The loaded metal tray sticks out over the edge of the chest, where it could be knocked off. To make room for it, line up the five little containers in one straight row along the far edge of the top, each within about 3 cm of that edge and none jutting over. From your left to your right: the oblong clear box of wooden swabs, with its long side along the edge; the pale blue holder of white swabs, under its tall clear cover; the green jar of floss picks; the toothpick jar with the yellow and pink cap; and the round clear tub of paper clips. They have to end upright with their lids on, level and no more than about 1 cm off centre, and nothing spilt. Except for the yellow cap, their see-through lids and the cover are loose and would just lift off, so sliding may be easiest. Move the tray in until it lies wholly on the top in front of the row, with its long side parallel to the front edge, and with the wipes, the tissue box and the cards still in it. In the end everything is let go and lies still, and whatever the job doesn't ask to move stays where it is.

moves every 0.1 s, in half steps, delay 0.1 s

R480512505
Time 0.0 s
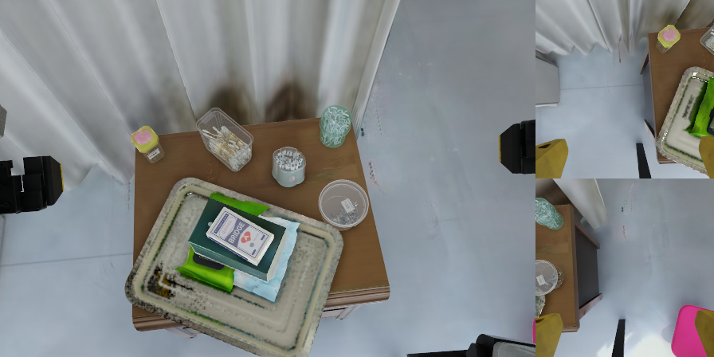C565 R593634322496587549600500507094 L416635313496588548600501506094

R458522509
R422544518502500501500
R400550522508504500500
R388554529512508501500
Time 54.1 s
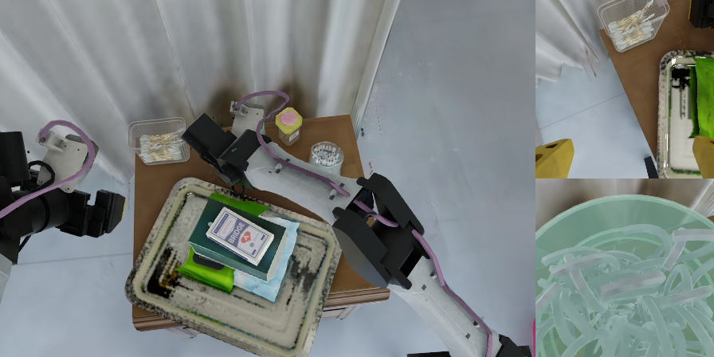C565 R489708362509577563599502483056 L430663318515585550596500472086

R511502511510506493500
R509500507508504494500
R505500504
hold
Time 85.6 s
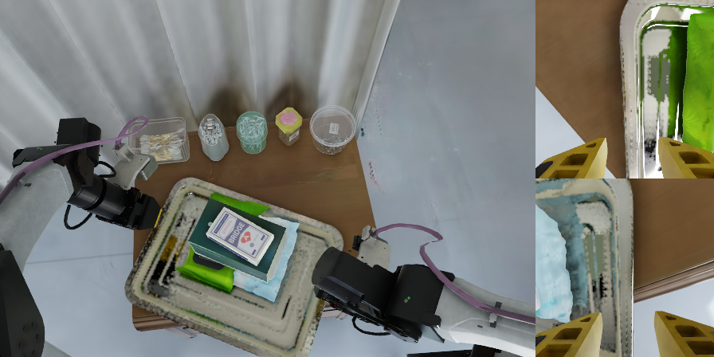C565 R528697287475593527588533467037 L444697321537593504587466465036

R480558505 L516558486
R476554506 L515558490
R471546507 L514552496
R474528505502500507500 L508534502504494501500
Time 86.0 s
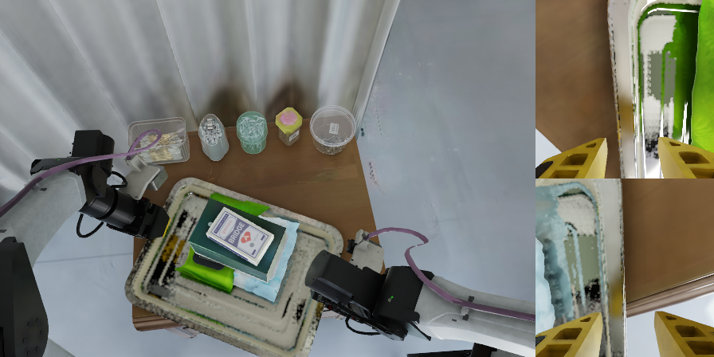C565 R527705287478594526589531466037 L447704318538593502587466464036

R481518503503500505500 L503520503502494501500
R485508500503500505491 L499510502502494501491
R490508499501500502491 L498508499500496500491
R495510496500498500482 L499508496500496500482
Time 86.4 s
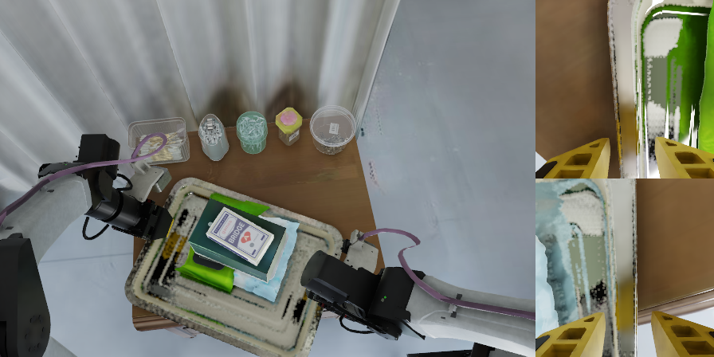C565 R525707288475593527588533466030 L448707319538593504587466464030

R497510497501498498482 L500510494498496499482
R499510498501498498485 L500508494498498499485
R503510497499500498489 L497506495498498501489
R503508497499500498494 L498506493498500501494
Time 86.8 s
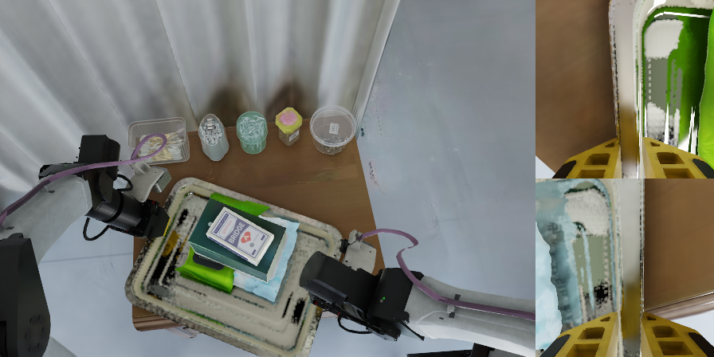C565 R524707288474593528588534466013 L448707319538592504587466466013

R503508497499500498494 L498506493498500501494
R503508497499500498494 L498506493498500501494
R503508497 L498506493
R503508497 L496506493
R503508497 L496506493
R503508497 L498506493
R503508497 L498506493
R503508497 L498506493
R503508497 L498506493
R503498497 L498494493
R503488497 L498484493
R504480501 L495478495
R504472507499498498490 L493470496499496502490
R504472522501494498490 L490470497499492502490
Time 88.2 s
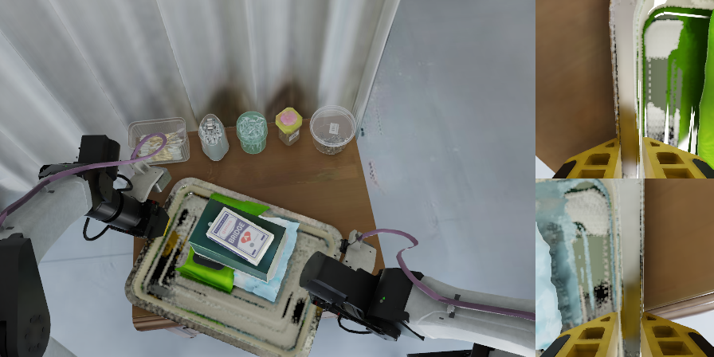C565 R524707288474593528588534466013 L448707319538592504587465466013

R505472533501490498490 L488470499499488502490
R505474549500482500490 L485470500499482502490
R506476562502478501490 L481470501501478502490
R501478571502474501490 L479472502503476503490
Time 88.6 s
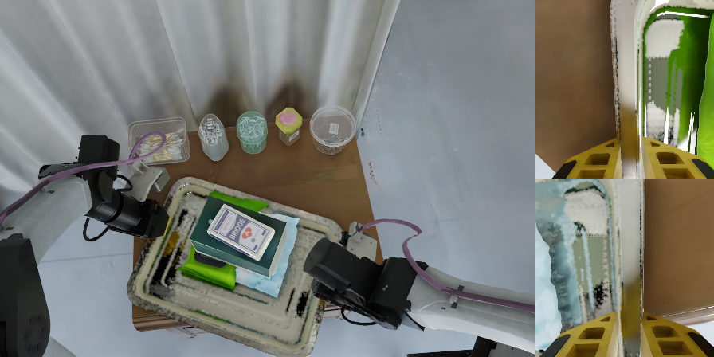C565 R525706292474593525590533470013 L448707319538592504589464472013

R498478576504474501490 L476472504505476504490
R497478578504474501490 L478472506505476504490
R497478578506474502490 L479472509505476504490
R497478578506474502490 L483472510507476504490
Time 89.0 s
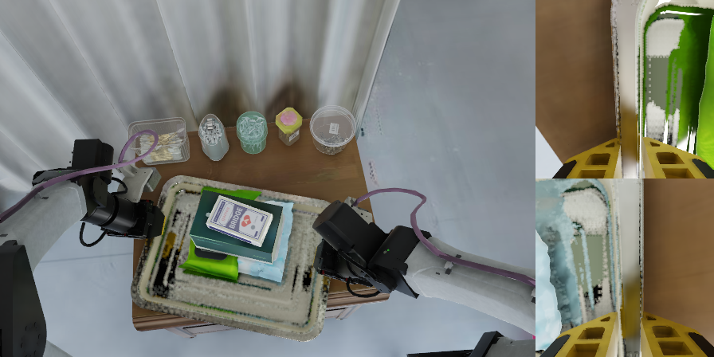C565 R526706302471593520593533482014 L446707318538592508592464484013

R496476580506474500490 L483472510507476504490
R496476582506474500490 L485472510507476504490
R494474581506474500490 L487472511507476504490
R494474581508474502490 L489472511509476505490
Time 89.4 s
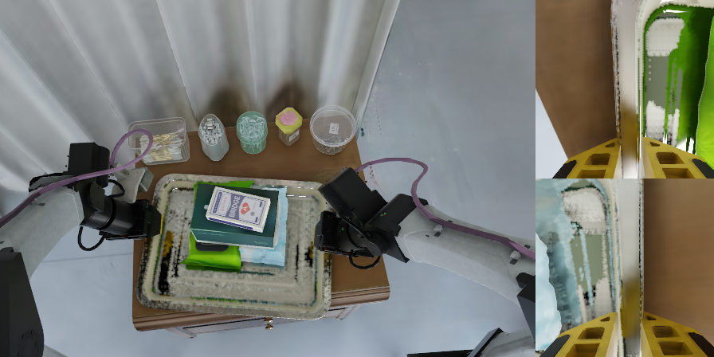C565 R526707312469594516594533493014 L445707318537592511593464495013

R492474581508476502490 L491472510509476505490
R492474573508478502490 L492470512509478505490
R491474568508482502490 L492470514509482505490
R493472554508486502490 L493470517509486505490
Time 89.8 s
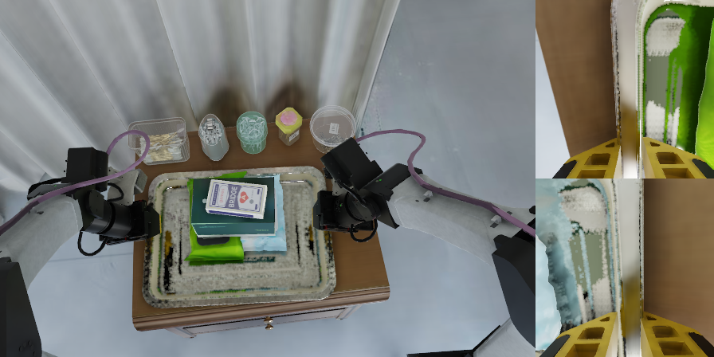C565 R525707321467594511594533504014 L444707318535592515593464506013

R495474546509490505490 L494470515509490507490
R496480536509494505490 L494476515509492507490
R496484530509496505490 L494482515509494505490
R494490528509498505490 L494488515509496505490
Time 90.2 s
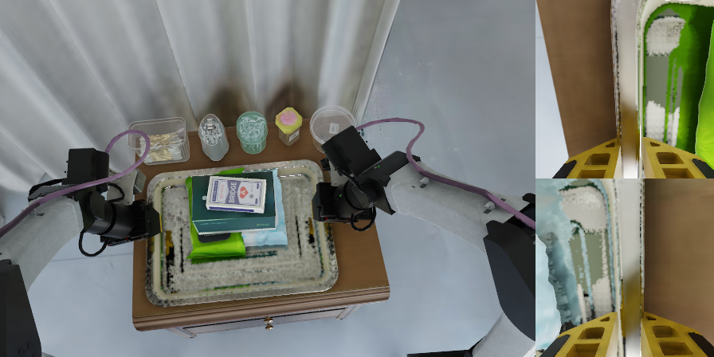C565 R525707324467594509594533508014 L444707318534593516593464510013

R494496528509498505490 L492494512509496505490
R494500528509498505490 L492498512509496507490
R494506528509498505490 L492504512509496507490
R494506528509498505490 L492504512507496506490
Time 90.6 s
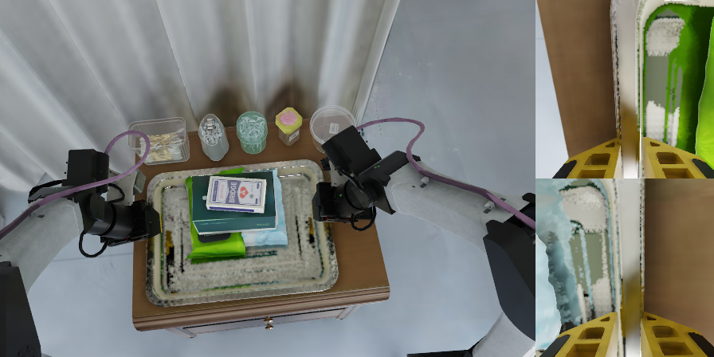C565 R525707324467594509594533508014 L444707318534592517593464509013

R494506528509498505490 L492502512507496504490
R494504528509498505490 L494502513505496504490
R494506528509500505490 L494502513505496505490
R494506528509500505490 L492502512505496505490
R494504528509500505490 L492502512505496505490
R494504528509500505490 L492502512505496505490
R494504528509500505490 L492502512505496505490
R494504528509500505523 L492502512505496505523
R494506528510500503523 L494502513505496505523
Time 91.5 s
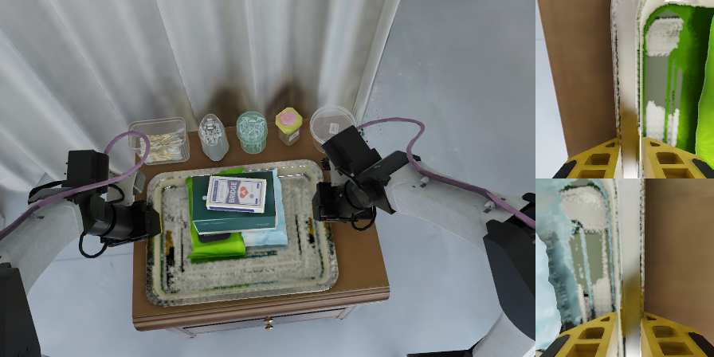C565 R525707324466594510594533508015 L444707318534592517593464510015

R495504526507498504518 L495502511505498504518
R497496512 L497498510
R497490503 L499498504
R496492499 L498500501
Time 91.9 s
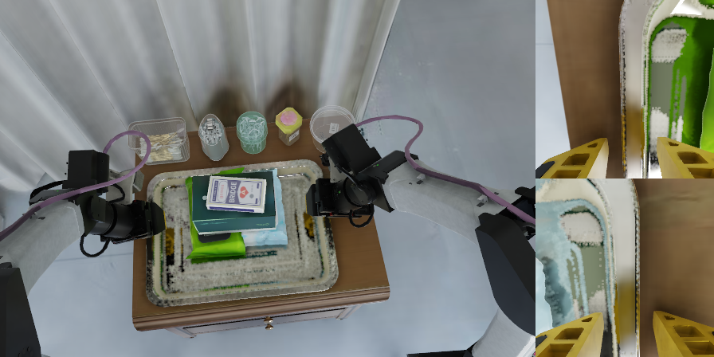C565 R525709328466593513594533509035 L443707320532593520593465510035

R502474499 L490482499
R509456498 L482464499500500500500
R521420500502500492500 L474426497501500511500
R527384499507500483500 L465390501505500520500
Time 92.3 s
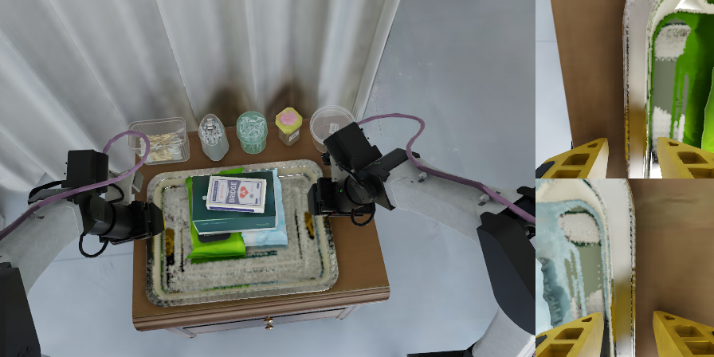C565 R526707328467594512594532510035 L442707319531593518593466511035

R533348501519502470517 L462350504515500535517
R542334497526504458517 L459336497518498549517
R547344486530506450526 L460342487520496553525
R553356482531508448517 L462352481520494553517
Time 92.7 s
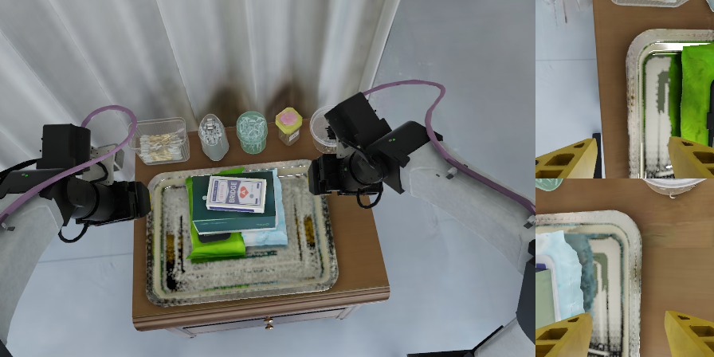C565 R528685332476594525597521513056 L438685323516594529598481508055

R555390482524510459516 L460384480516492538516
R554412486520510472508 L461410483514490525508
R544446485511508484500 L471446486507492512500
R531466486505506491500 L480468488504496507500
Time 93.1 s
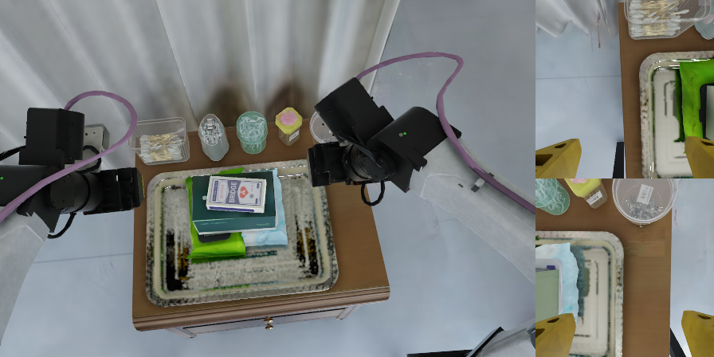C565 R532669332492592537599503514076 L434668322499592538600497508075

R517476490504504495500 L486476492503496505500
R512478493505504497500 L488476497505498504500
R508478494504504499500 L490474499506498502500
R508478494 L492474500506498502500
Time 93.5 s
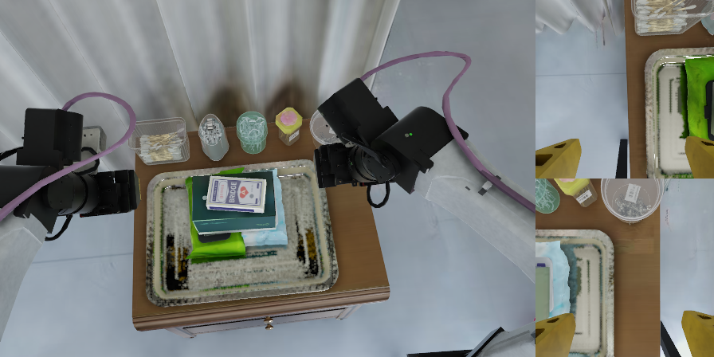C565 R534668331495593538599500513076 L434668321497593537600499509075

R505478495 L492476500506498502500
R503482497 L496484499
R501490498 L496494499
hold
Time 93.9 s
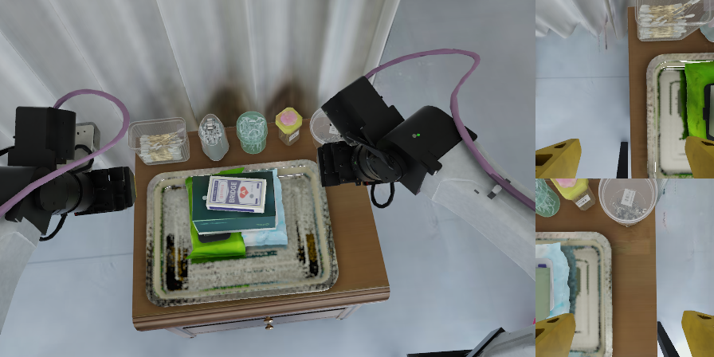C565 R535665331496592540599500512076 L433665321496592539599499510075

R498504499
hold
hold
hold
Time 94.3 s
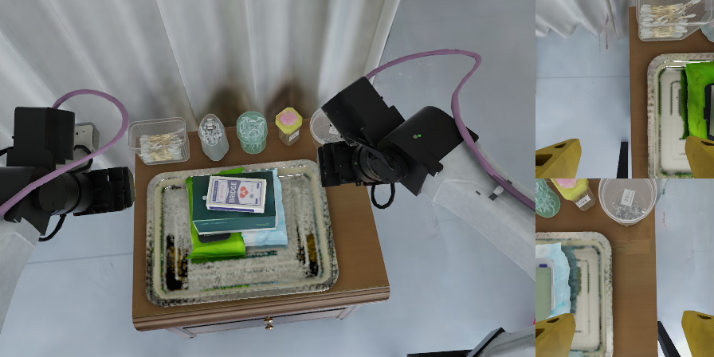C565 R535665330496592540599500511076 L432665321496592539599500511075

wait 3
R499524498492500506491 L507522498496502493491
R497548495486502513491 L510544494490502485491
R494592486472500525482 L520590489478504469482
R488626476461500535482 L530630481467508455482
R478638475460496545482 L542650483467512447482
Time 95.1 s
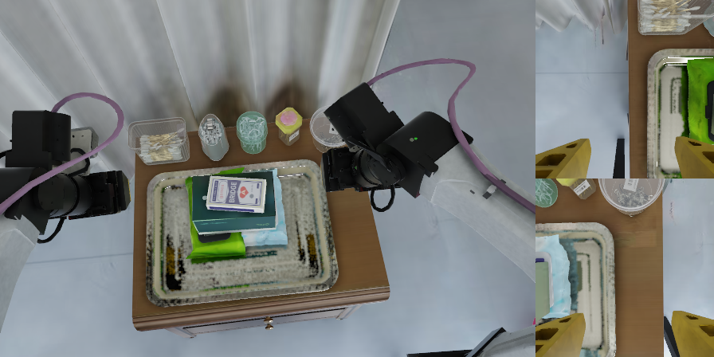C565 R536673328491594532599505510057 L432671320501594534599494512056

R460634479465494551484 L552646485474514443485
R451610489477492545489 L555608497488512453490
R449584496485492537500 L552578506500510463500
R459544505496494528500 L540540511507508475500
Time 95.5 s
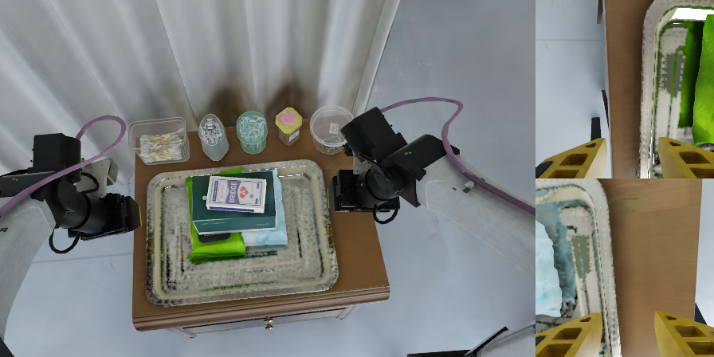C565 R534693324476596515597524507037 L436693316523596518596475512036

R471522507499496518500 L529520508505506483500
R484514504499498512500 L520512502501504488500
R492516498496498507500 L518512497498504491500
R498518493495498505500 L515514492496504493500
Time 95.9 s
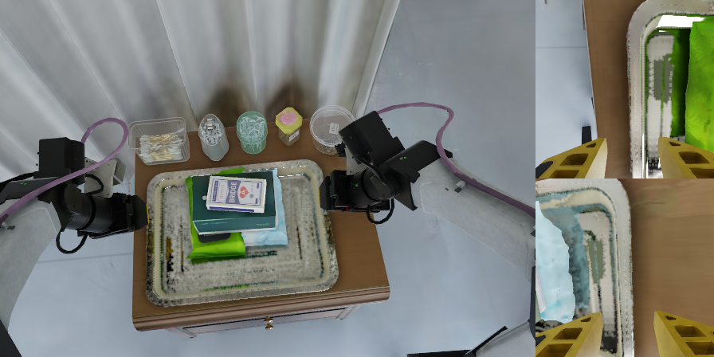C565 R530694326467593517594532509036 L438695318528593522595469509036

R500520492493498502500 L515514490496502493500
R501518490494498500500 L513514489496502493500
R500514494 L509510490495502495500
R501506496 L505506495
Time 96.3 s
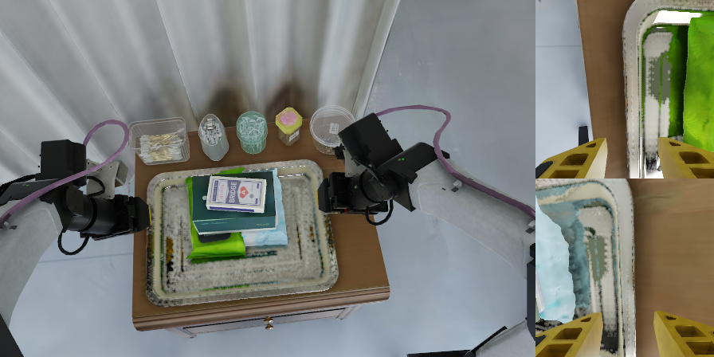C565 R530696325466593514594533509036 L439696318531593521594467509036

L502502499
hold
hold
hold
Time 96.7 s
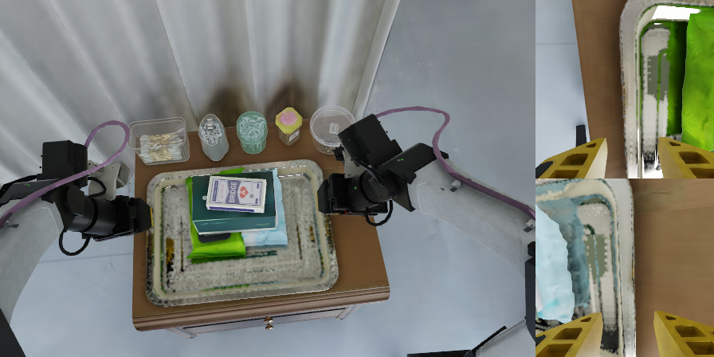C565 R530697325466593514594533509036 L440697317532593520593466509036

R494516498 L507514498
R488530497 L513528497
R482544497 L519544499
R480550498 L520552502
R475544501 L516548509
